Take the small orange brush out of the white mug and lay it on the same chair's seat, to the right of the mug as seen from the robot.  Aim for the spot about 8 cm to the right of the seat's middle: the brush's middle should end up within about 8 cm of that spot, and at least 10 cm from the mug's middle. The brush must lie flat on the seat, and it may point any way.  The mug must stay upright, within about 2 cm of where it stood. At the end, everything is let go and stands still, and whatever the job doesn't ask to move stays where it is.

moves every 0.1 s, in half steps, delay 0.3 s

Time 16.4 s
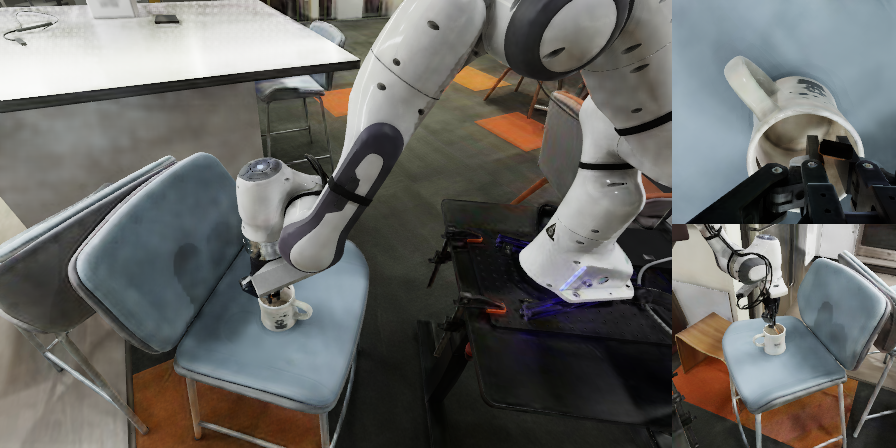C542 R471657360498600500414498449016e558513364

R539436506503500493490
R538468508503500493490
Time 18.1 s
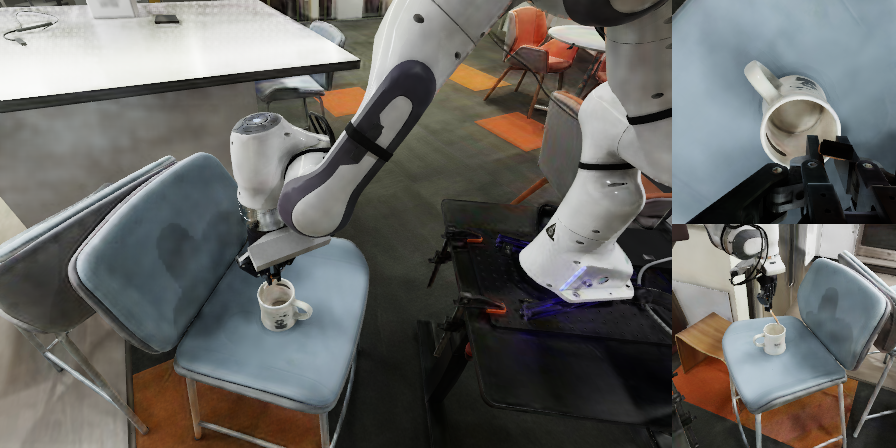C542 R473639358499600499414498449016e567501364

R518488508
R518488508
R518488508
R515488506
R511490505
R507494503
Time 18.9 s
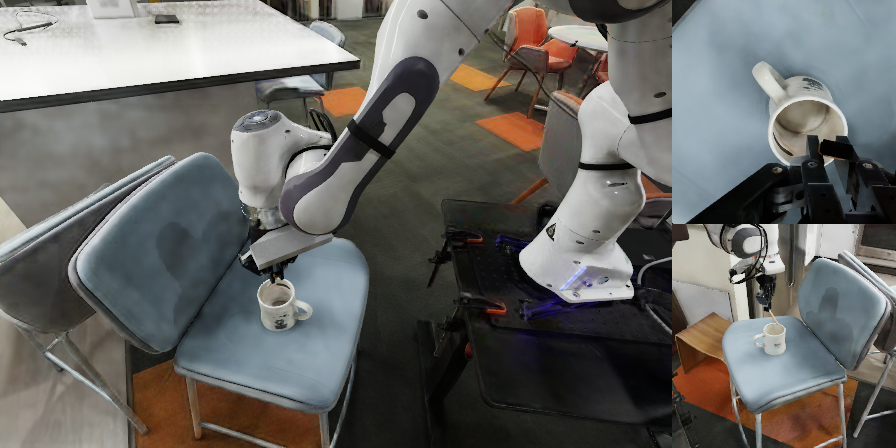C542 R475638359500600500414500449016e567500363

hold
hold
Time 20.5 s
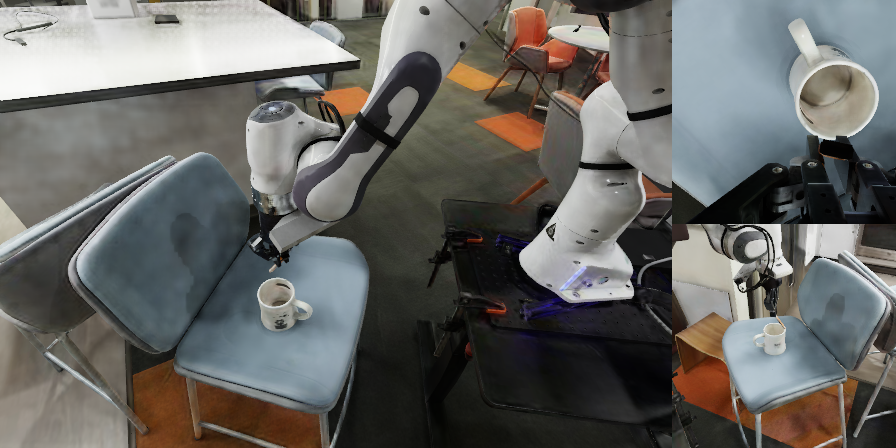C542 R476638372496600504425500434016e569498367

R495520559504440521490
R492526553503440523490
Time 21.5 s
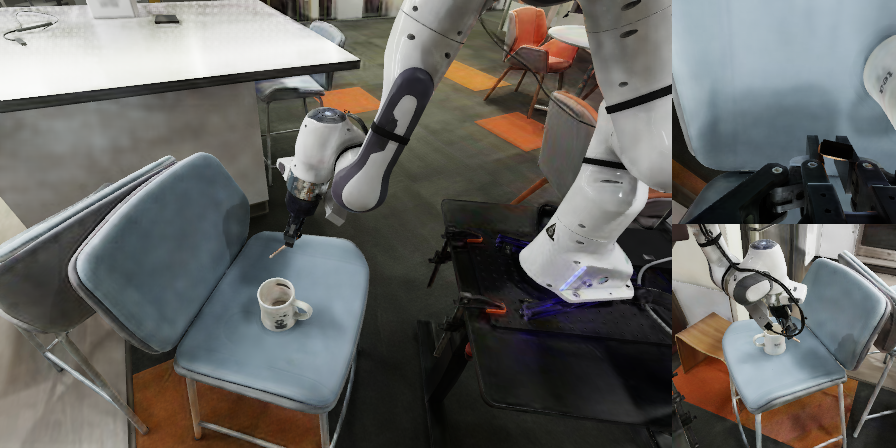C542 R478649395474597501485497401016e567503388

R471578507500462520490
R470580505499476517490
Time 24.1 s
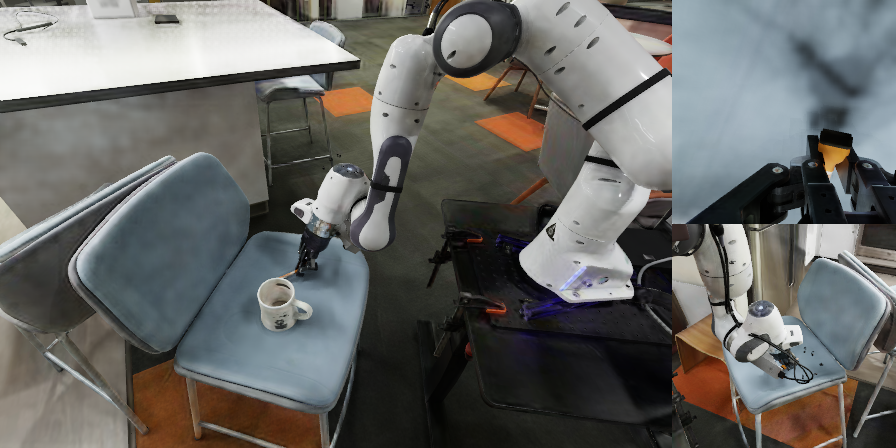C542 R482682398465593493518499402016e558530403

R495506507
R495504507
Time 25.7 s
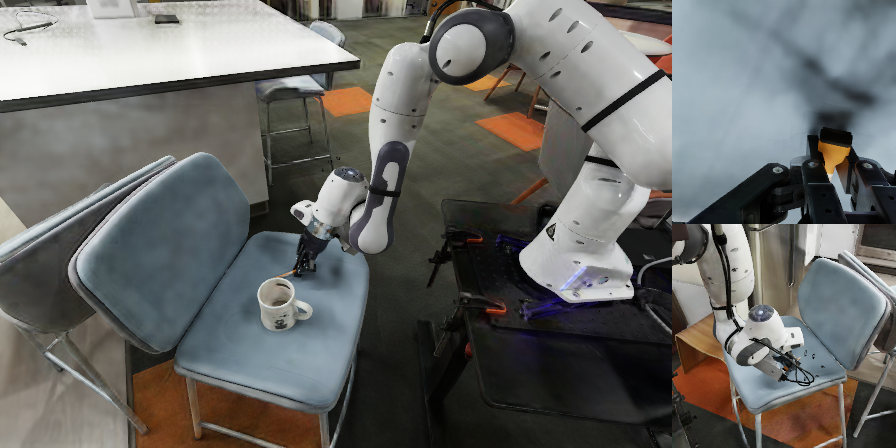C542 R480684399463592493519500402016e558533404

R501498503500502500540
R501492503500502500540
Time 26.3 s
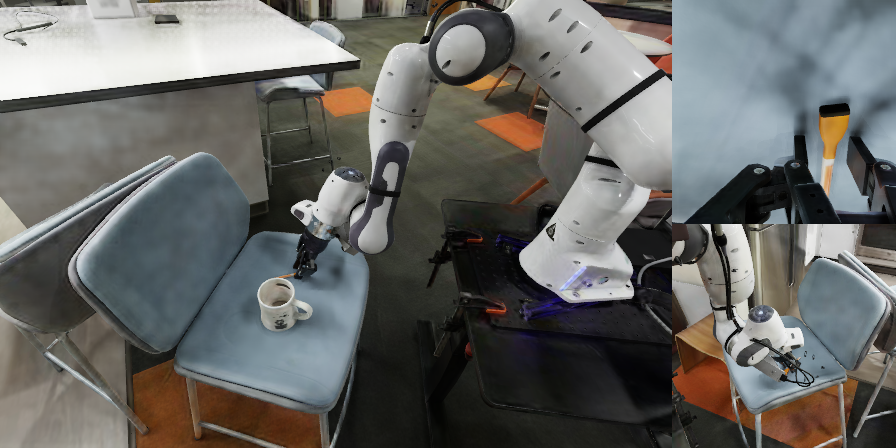C542 R480684400462592493519500402039e558533404

R525338513499498497526
R542328509499498493517
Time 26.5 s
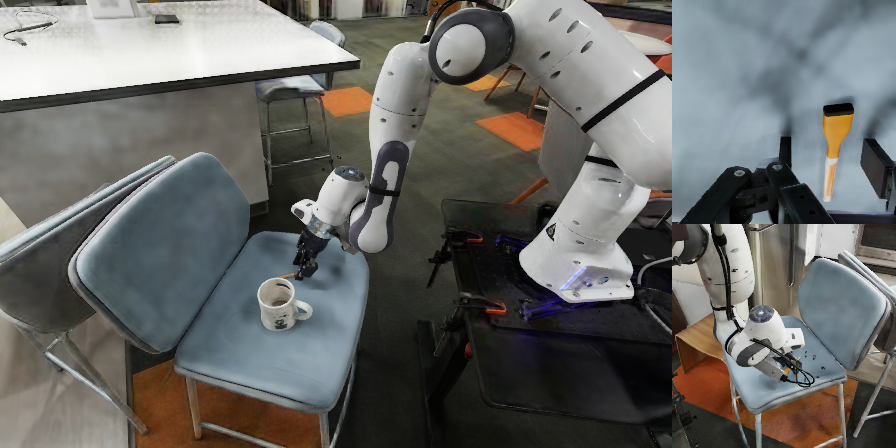C542 R480683401462592493518500402057e558532404

R553328508499496491508
R555372499499496491500
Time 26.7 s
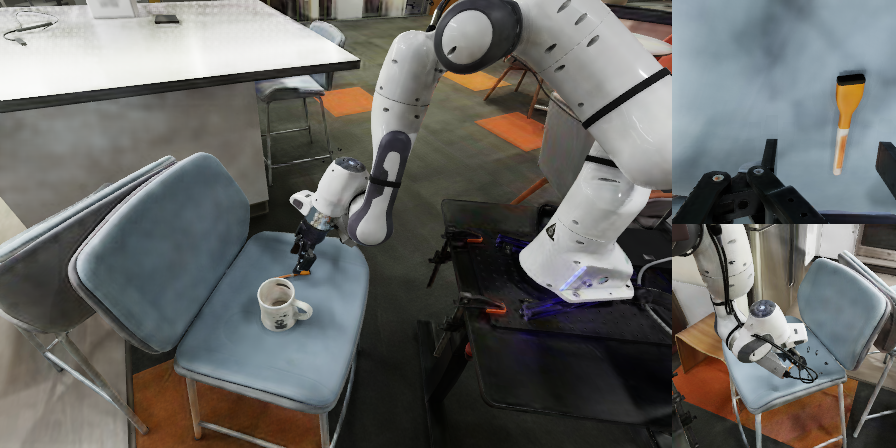C542 R478675403459591494517501401076e560527406

R551418492499494491500
R544458484499494491500
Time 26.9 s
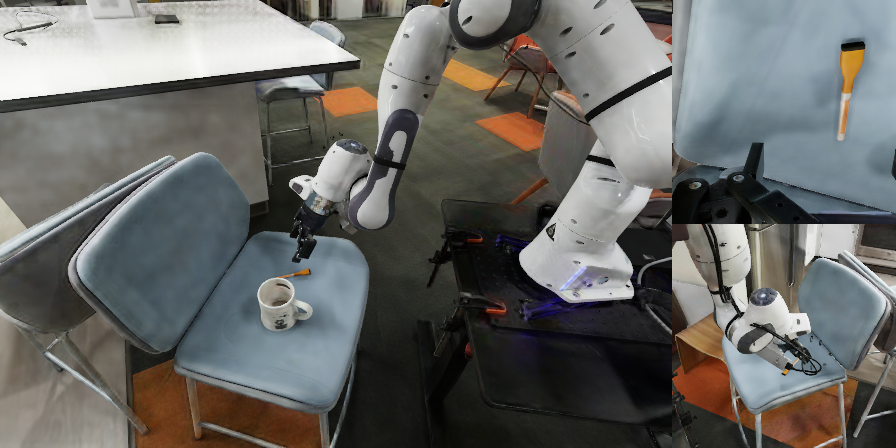C542 R477664405459591494516501401088e565519407

R535480478499494491500
R526486479501496494500
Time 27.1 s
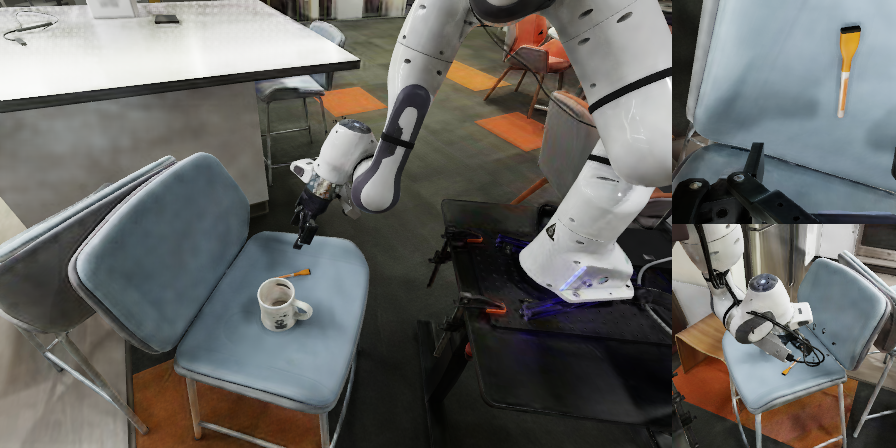C542 R479655407459591494516501401088e570512408

R522486483501496494500
R520484484501496494500
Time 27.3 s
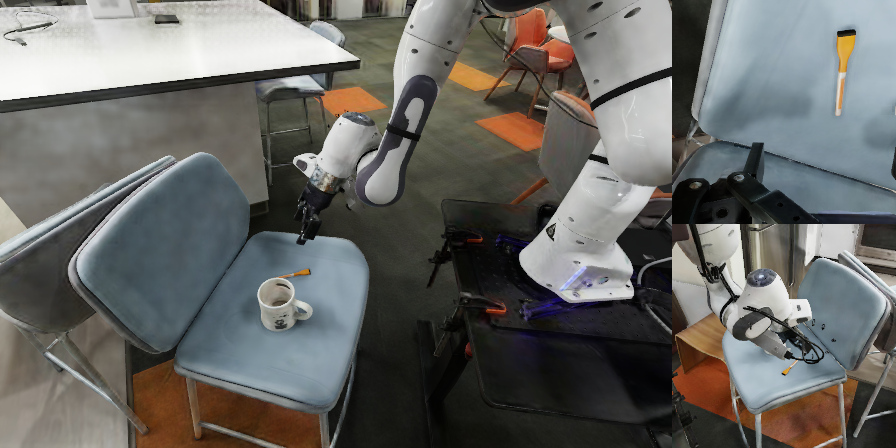C542 R481653407460591494516500401088e572509408

R517482486501496494500
R517482486501496494500
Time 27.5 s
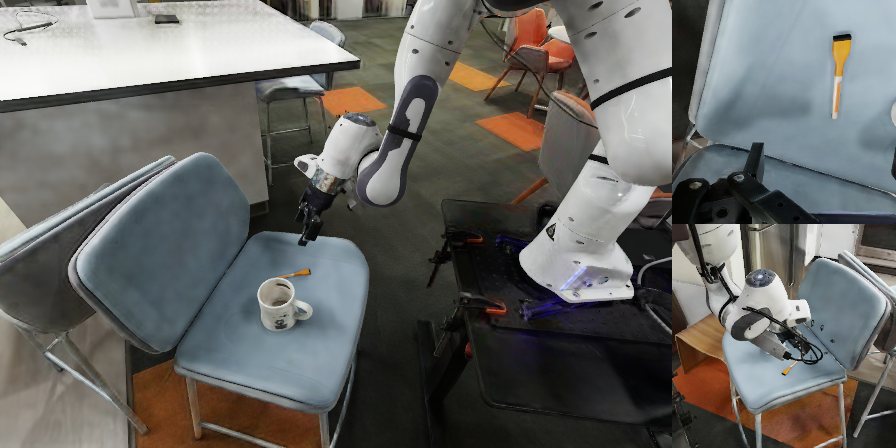C542 R482653406460591493517500401088e572509408

R517482486501496494500
R516482487500496496500
R516482487502496496500
R515482489
R517484492
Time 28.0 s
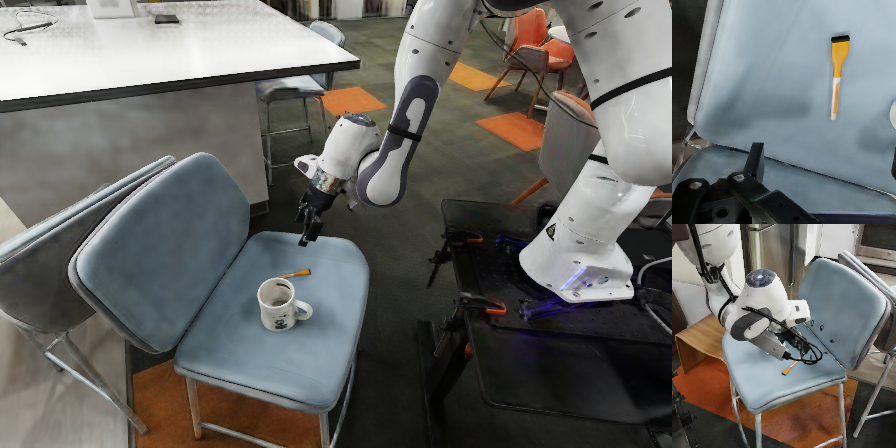C542 R482653406461592493517500401088e572509408

R514484493
R514486493
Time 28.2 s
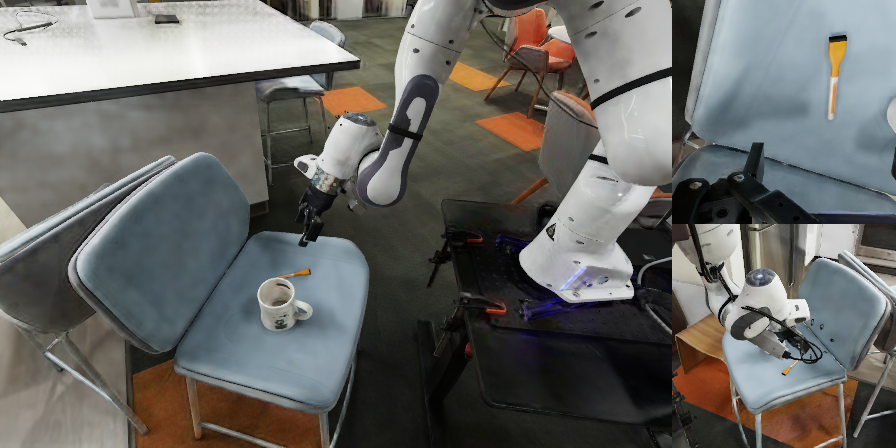C542 R482653406461592493517500402088e572508408

R514486493
R514486493
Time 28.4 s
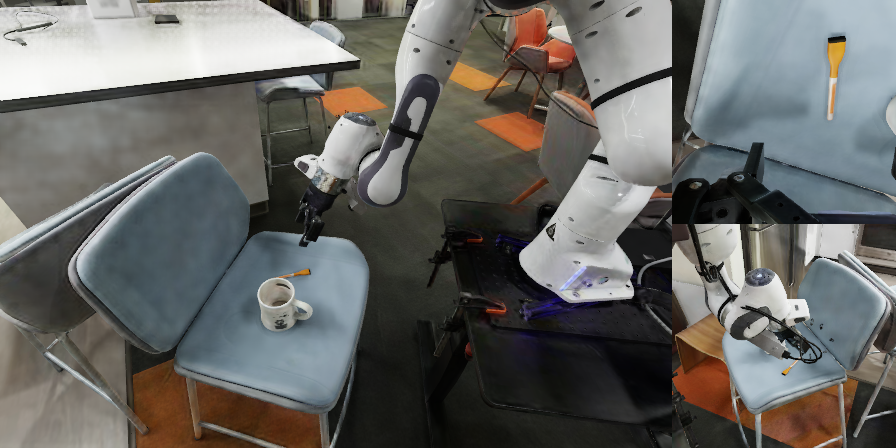C542 R482653405461592493517500402088e572508408

R513486495
R511486494
R511486494
R511486494
R511486494
R511486494
R511486494
R510490496
R508492497
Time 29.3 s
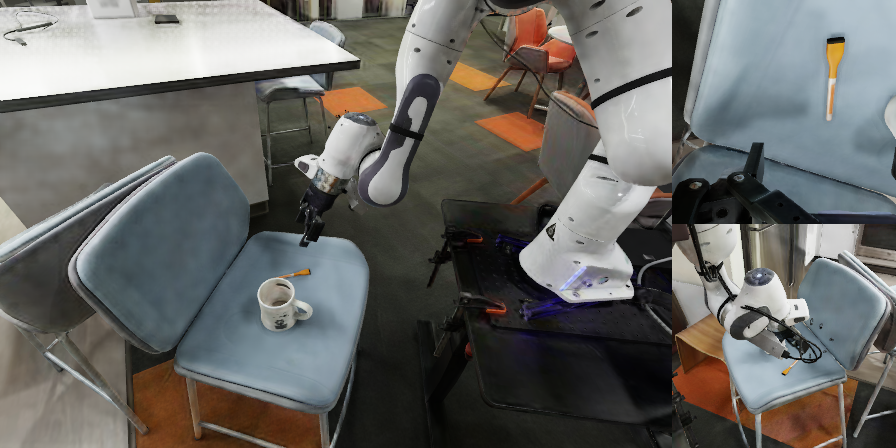C542 R483653405461592493518500402088e573508408

R503498497
hold
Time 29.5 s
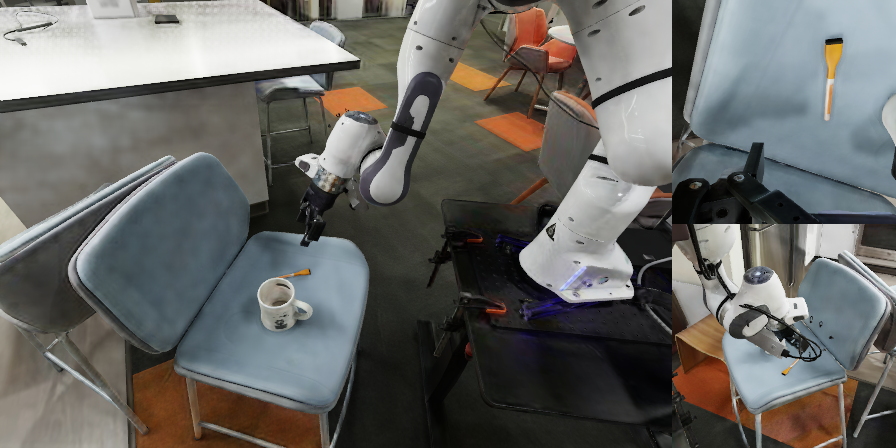C542 R483652405461592493519500402088e573507408

hold
hold
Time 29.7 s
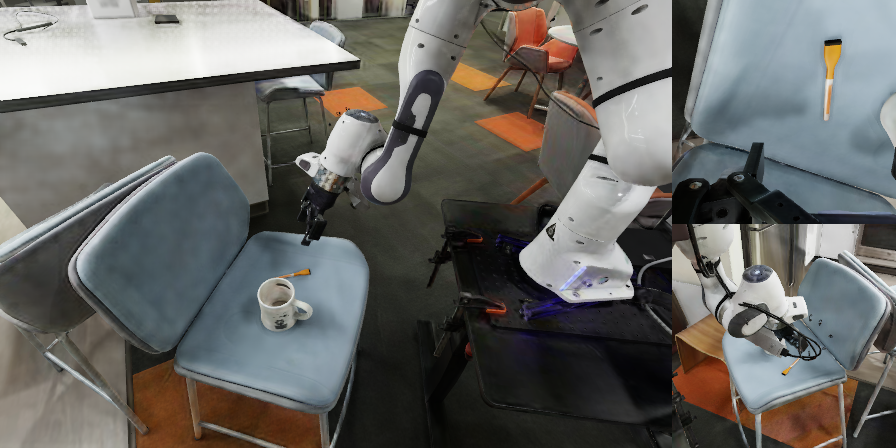C542 R484651405461592493519501402088e574506407

hold
hold
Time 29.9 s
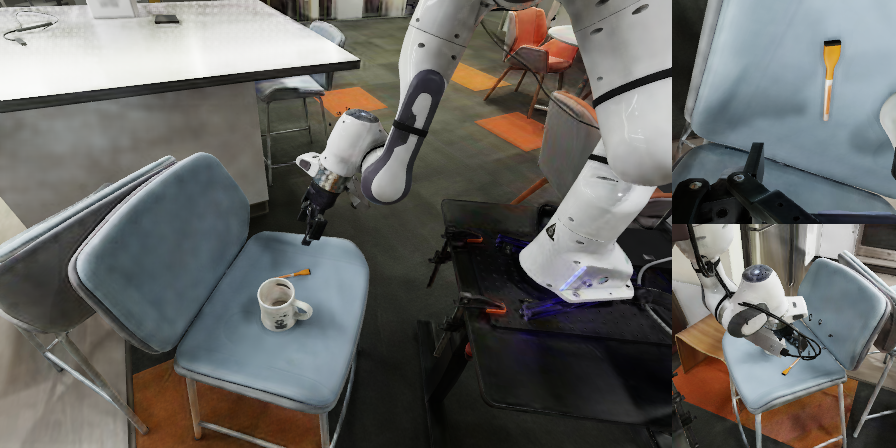C542 R484651405462592493519500402088e574506407

hold
hold
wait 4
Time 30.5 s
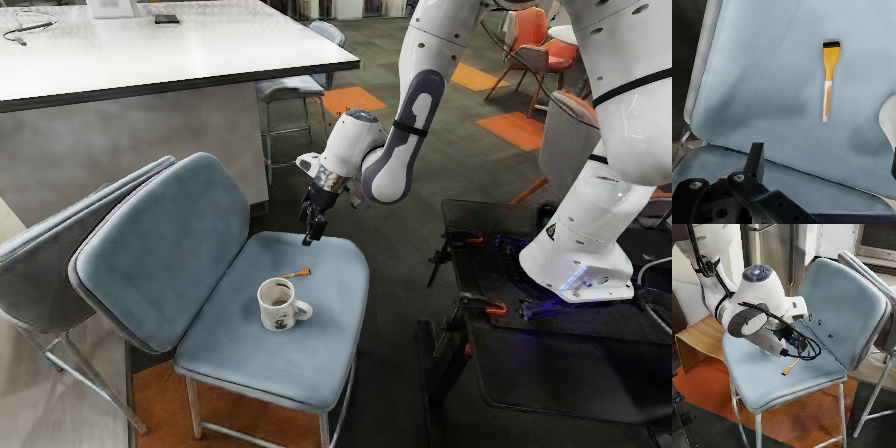C542 R484651405462592493519500402088e574506407

hold
hold
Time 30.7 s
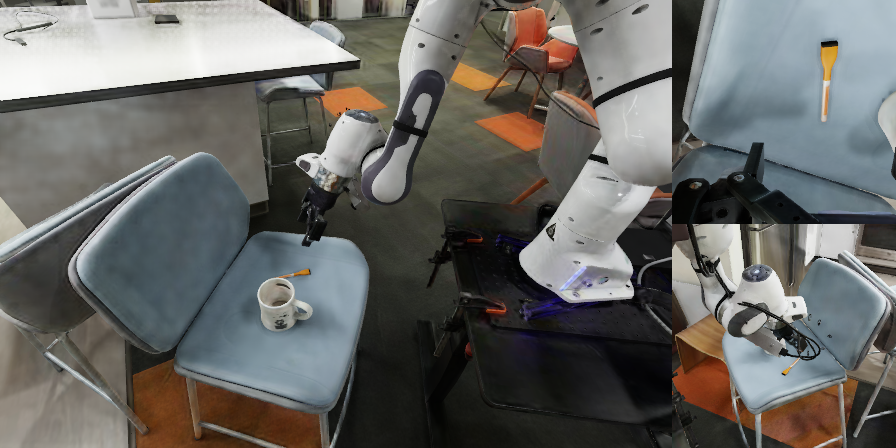C542 R484651404462592493518500402088e574506407

done
